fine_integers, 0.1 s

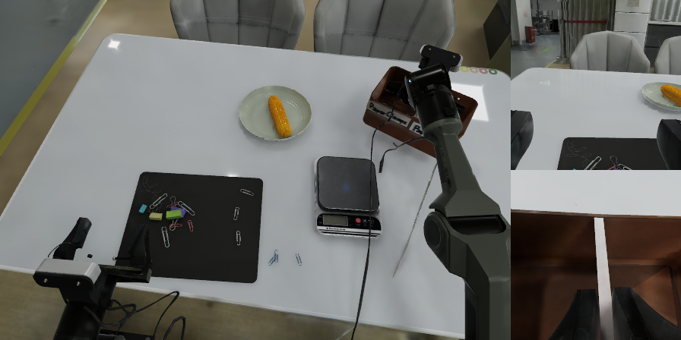R 611 -243 135, 57 -31 -76, -38 -92 9, 7. L 181 309 180, 100 8 -3, 8 -100 -3, 83. Camera 4 35 733, 52 9 -85, 18 -98 0
61111,-24296,13483,27112,-4851,9724,721,18141,30912,18007,-22037,-629,-21276,8300

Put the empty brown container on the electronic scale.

61063,-24089,14347,27128,-4728,9976,0,18141,30912,18009,-22036,-631,-21280,8300
